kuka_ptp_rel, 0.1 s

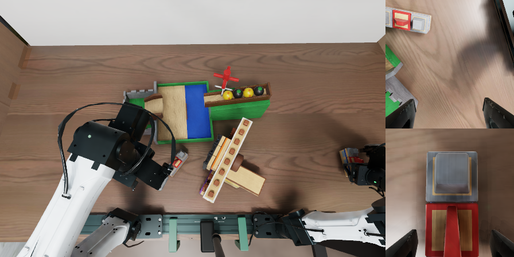R joints -67 103 53 -27 -28 -66, 195 -525 33, 50 0 -87, 1 -100 0, 58. L joints -21 69 68 -90 0 98, 161 194 215, -1 0 -100, -89 45 1, 57. Camera 60 37 806, 34 2 -94, 0 -100 -2

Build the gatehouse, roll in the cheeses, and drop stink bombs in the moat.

R: PTP_REL {A1 -0.01, A2 -0.05, A3 0.00, A4 -0.05, A5 0.00, A6 0.02}
R: GRIP(57.5)
L: GRIP(57.1)
